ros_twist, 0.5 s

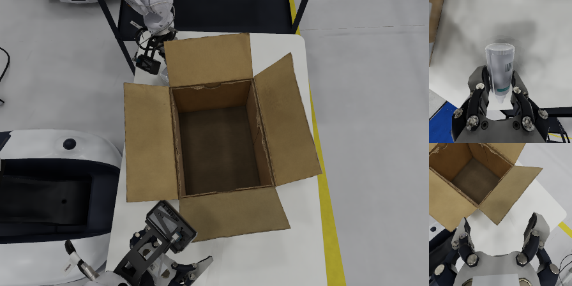R 431 -189 292, 51 50 -70, 70 -72 0, 107. L 374 351 37, 12 -24 -96, -76 60 -24, 41. Camera 482 -195 813, 1 33 -94, 100 -4 0

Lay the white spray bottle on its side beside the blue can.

right_twist: {linear: {x: 0.000, y: 0.000, z: 0.000}, angular: {x: 0.00, y: 0.00, z: 0.00}}
right_gripper: {position: 0.107}
left_twist: {linear: {x: 0.004, y: 0.001, z: -0.026}, angular: {x: 0.00, y: 0.00, z: 0.00}}
left_gripper: {position: 0.000}
